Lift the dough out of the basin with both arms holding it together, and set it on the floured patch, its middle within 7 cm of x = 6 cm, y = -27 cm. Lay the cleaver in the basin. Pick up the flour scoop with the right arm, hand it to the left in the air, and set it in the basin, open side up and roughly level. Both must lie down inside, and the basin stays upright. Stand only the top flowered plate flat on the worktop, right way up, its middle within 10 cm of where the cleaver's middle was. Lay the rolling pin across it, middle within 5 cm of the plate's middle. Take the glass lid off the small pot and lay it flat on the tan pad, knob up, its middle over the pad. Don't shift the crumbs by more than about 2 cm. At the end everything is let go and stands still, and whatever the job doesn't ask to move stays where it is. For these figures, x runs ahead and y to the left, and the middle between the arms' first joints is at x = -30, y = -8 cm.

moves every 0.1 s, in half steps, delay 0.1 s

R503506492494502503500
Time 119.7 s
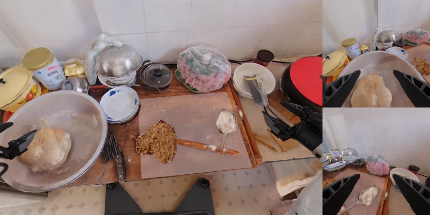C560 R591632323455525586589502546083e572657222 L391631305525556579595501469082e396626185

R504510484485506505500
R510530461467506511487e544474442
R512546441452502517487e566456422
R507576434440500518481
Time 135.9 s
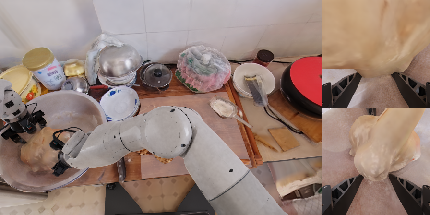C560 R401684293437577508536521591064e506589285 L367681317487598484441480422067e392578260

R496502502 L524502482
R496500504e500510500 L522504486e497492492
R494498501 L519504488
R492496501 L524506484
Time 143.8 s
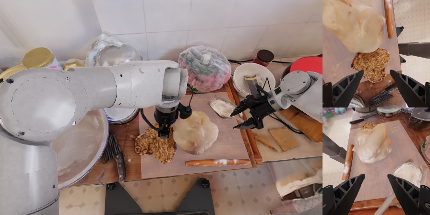C560 R574670327440580496509511599057e609579263 L498664313497599484485483403066e449559282

R532498501514556503495 L383538442519554510500
R542504502512554503494 L388540436522558516500
R546506507512552505495e513648373 L388542438526560519500
R543510511513554507500 L398542439524560517500
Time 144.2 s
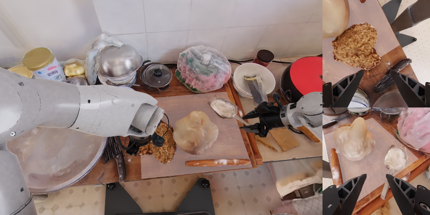C560 R584673326446580526547504588050e619594237 L474673304485599504449496414066e437551276

R547514511512556505500 L404540442521554514500e475490487
R534518502508542503500 L430530457513538511500e480500496
R520512498506526503500 L457520465505522507500
R508504499502512500500 L483508486502510502500
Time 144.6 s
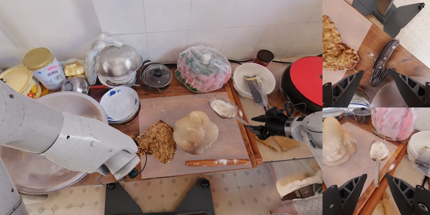C560 R592676328456576548574500568048e616612221 L458680295481595524423501436066e433549274

R502502498 L493504491
hold
hold
hold
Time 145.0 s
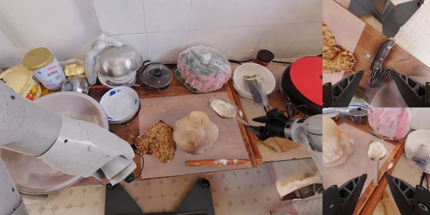C560 R592676328457575550576500565048e615614219 L457681294481595524421500438066e433549274

R495512508 L496514504
R488524517 L491528507500502500500
R479536526 L489546509
R474544534 L489556513
R477538528 L489548511
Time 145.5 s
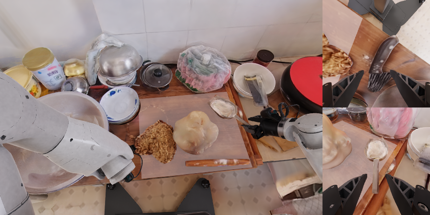C560 R590682332458576550576500565048e616614224 L455687295481595525421500439066e434554277

R482528520 L491534509
R491512513502500502460 L497516506500500500460
R497502506500500502460 L500506502500500500460
R500500502500500502466 L500500502500500500460
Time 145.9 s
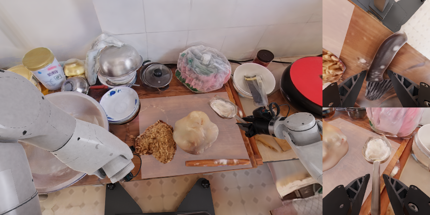C560 R587687335458576550576500565025e615615228 L454693297481595524421500439050e434559281

R498500502500500500485 L500500502500500500460
R500500500500500500487 L500500502500500500460
R500500500500500500487 L500500502500500500460
R498492500500500500487 L515492495
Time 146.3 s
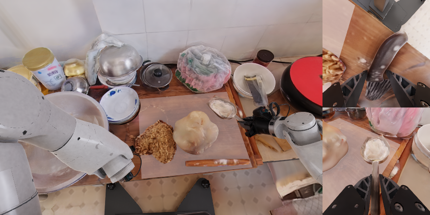C560 R587687335457576550576500565014e615615228 L454693297481595524421500439047e435559281

R494482497 L527484489
R492466495 L554464482502504500490
R490458495 L569448479504506502490
R488454495 L572436483506508503490
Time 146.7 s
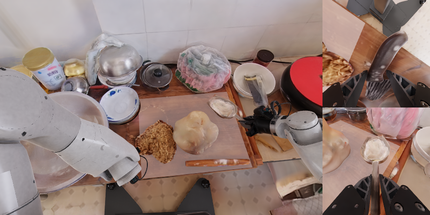C560 R586682335458576550576500565014e616614227 L461689294480595525420499440047e438557280

R488454495 L564428489508510505490
R490462495 L547440495508508505490
R492472497 L534456498506506503490
R496486498 L516478500
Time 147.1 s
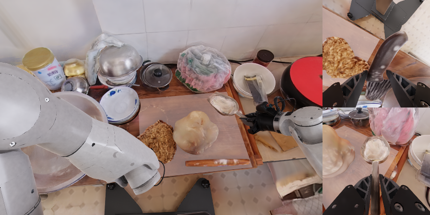C560 R584675334458576550576500565014e616613225 L472677291479593529417499444047e444550277

R498494500 L508492501
hold
hold
hold
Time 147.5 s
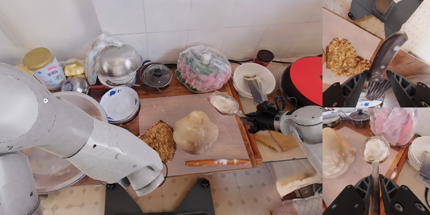C560 R584673334457576550576500565014e616612225 L473675291479593530417499445047e445548275

R490492501500498500490 L503482506
R481482504500496500490 L505468513
R463462510502492500490 L503434530502494498490
R448450513502488500490 L498410540502486496490
R434440513502484500490 L467412549509468489490
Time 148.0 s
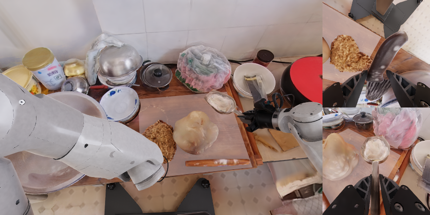C560 R579669334456576548574501568014e617611227 L473666294478593529418499442047e441543270

R428436515500484500490 L433428543510452485490
R418434512502482500490 L394452531505440486490
R415436509502480498490 L378466528504434484490
R409446501500476498490 L369478527497432490490
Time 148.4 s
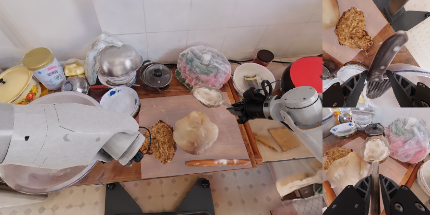C560 R563657336449575542565502576014e618604235 L458653302478594525444509417047e424537258

R414450497502476496490e483554545 L370482531492432495490
R388456490502468502490e472592553 L372500531492430501490e458526496
R374452491505462507490 L371514527491428505490e466534515
R395472485504460502490 L376542515490430503490
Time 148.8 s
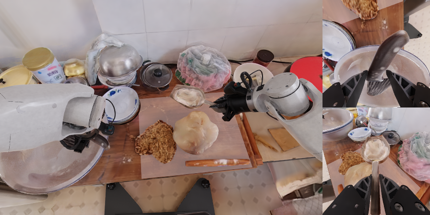C560 R544649334443576531549501587014e615608245 L431652306471595507491505400046e412541254

R394480479502456502490 L380556514494434503490
R398486477502452500490 L399572508494444503490
R396488475502448502490 L417580505496452504490e489556543
R400490476502450502490 L453588503498472502490e499554544
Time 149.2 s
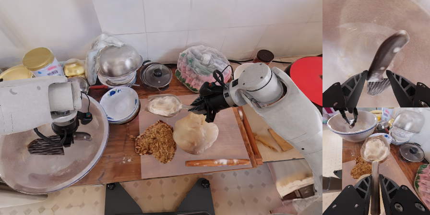C560 R523647328435576511518501598014e607615259 L409664308470595488535499406046e407551260

R406492476502452500490 L478590502500490502490
R416494477502456500490 L498584500
R424494478500462500490 L500576500
R447496486500474500490 L500552502
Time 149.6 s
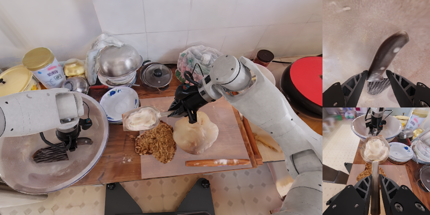C560 R504646323435575489484501599014e597617273 L405682308470594485543499410046e407562268

R465496492500482500490e483476528 L500536502e518516522
R486498499500492500490e501470514 L500516502500500500519e520500516
L496506500500502502519
R504500504 L496500500500500502517
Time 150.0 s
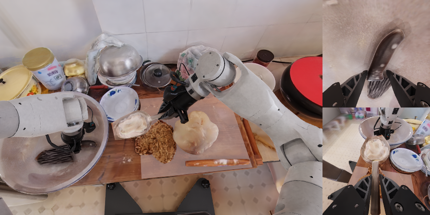C560 R498645320437575481473501596014e592614279 L405689309471594485542499409054e409566272

hold
hold
hold
hold
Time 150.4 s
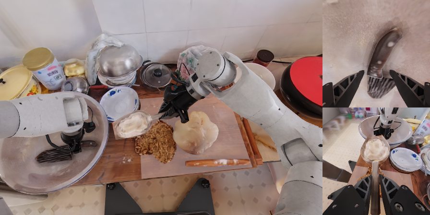C560 R498645321437575481473501596014e592614279 L405688309470594485542499409064e409566272

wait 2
L504484502
L510466505
L525440513502502496500
L537424514503502494500
